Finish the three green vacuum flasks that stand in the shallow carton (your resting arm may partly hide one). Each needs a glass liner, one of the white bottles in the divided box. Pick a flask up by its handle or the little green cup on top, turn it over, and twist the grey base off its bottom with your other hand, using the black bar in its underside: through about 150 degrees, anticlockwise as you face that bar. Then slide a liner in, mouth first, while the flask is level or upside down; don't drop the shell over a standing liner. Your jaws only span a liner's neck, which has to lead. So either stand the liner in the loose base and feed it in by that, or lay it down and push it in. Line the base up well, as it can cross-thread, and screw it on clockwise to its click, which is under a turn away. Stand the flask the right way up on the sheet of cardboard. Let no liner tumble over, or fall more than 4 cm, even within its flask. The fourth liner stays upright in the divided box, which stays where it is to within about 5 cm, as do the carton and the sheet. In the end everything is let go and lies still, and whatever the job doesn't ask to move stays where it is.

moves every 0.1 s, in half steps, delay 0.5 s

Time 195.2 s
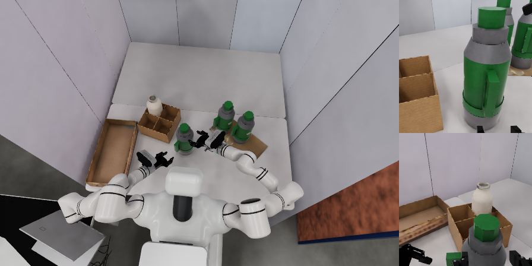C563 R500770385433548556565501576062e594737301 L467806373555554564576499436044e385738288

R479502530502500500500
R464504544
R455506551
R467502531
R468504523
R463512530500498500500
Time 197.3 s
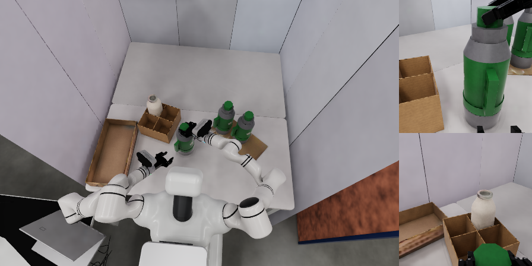C563 R486772400432547556564500577046e580739316 L467806373554554564576500435044e385738288

R544428494500508500490
R558434498504506500490
R566458495504504500490
R568468493
R568472495502504500490
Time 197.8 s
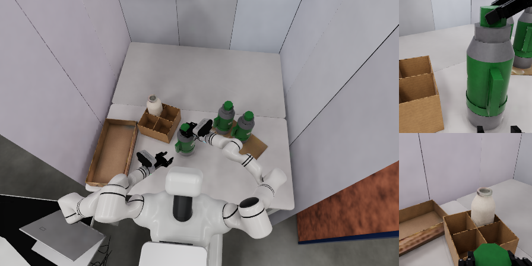C563 R487772399433549556564501576046e581739316 L467806373554554564576500435044e385738288

R570476495e536490460
R574480495e534492454
R546486495
R548488497502506502490
R560484496504504502490
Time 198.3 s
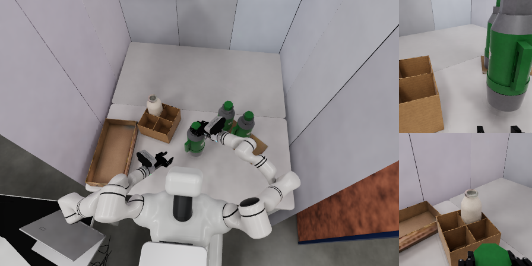C563 R503761396436551558568502573046e592733311 L467806373554554564576500435044e385738288

R574484495504504502490
R548486499502506504490
R548488499502506502490
R560484496
R576486496502506502490
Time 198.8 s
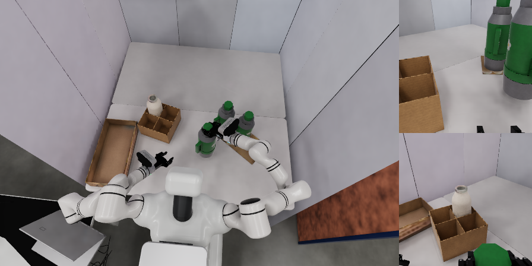C563 R518760394437551559569502572046e599730302 L467806373554554564576500435044e385738288

R550490497500506502490
R546490497502506502490
R560484496504506502490e503504468
R576488496502510502490
R546492497500506502490
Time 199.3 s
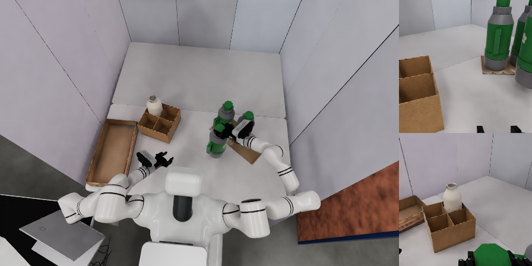C563 R533759391439551561571501571046e604728293 L467806373554554564576500435044e385738288

R544490496500506504490
R562484496504508502490
R576486496502510502490
R548490497500506502490
R546488499502508502490
